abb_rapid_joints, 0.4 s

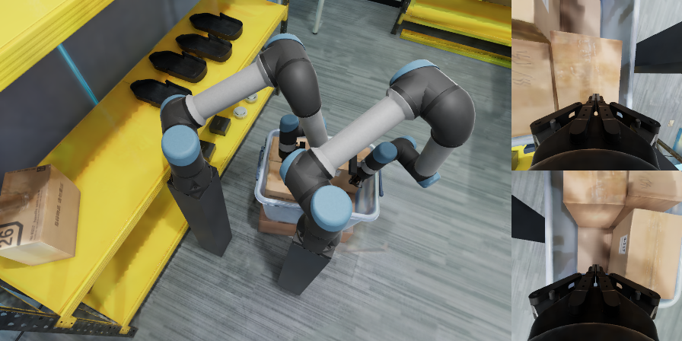R joints -216 -29 102 22 81 37, 390 -321 -160, 1 18 -98, 96 27 6, 1. L joints -231 -25 95 23 106 -156, 309 -23 -174, -24 -13 -96, -93 -26 27, 1. Camera -393 -201 1076, 45 21 -87, 43 -90 0
T_ROB_R: MoveAbsJ [-216.2,-28.8,102.5,22.2,81.4,37.2], vmax, fine, tool0;
T_ROB_R: g_MoveTo 1.1;
T_ROB_L: MoveAbsJ [-230.6,-25.4,95.1,23.1,105.8,-156.3], vmax, fine, tool0;
T_ROB_L: g_MoveTo 1.3;

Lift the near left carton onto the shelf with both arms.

T_ROB_R: g_MoveTo 0.0;
T_ROB_L: MoveAbsJ [-230.3,-21.2,92.8,21.0,105.4,-155.6], vmax, fine, tool0;
T_ROB_L: g_MoveTo 0.1;
